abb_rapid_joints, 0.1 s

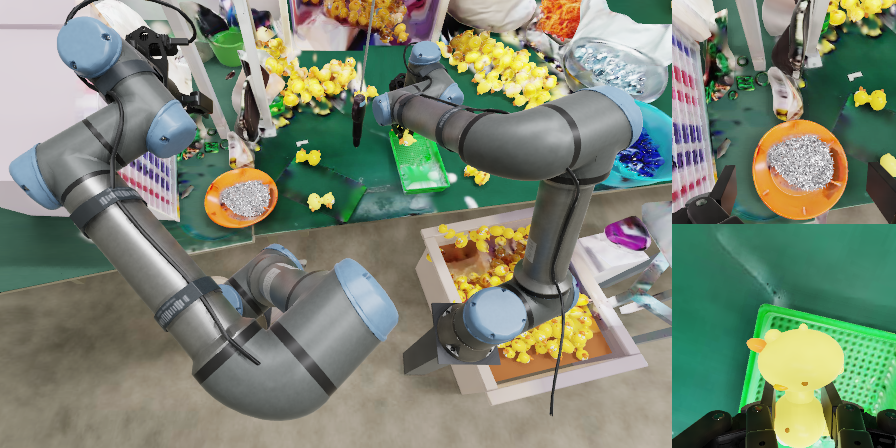R joints -66 -116 -95 -58 90 1, 621 -182 76, 0 0 -100, 37 -93 0, 33. L joints -45 -54 -110 -84 71 39, 376 370 418, 48 1 -88, 2 -100 0, 88. Camera -189 39 1001, 46 1 -89, 1 -100 0
T_ROB_R: MoveAbsJ [-66.5,-115.9,-95.5,-58.5,90.2,0.9], vmax, fine, tool0;
T_ROB_R: g_MoveTo 33.4;
T_ROB_L: MoveAbsJ [-45.3,-54.2,-110.0,-84.3,71.0,39.4], vmax, fine, tool0;
T_ROB_L: g_MoveTo 87.6;

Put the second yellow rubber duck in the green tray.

T_ROB_R: MoveAbsJ [-66.6,-116.9,-96.7,-56.4,90.1,0.7], vmax, fine, tool0;
T_ROB_R: g_MoveTo 0.0;
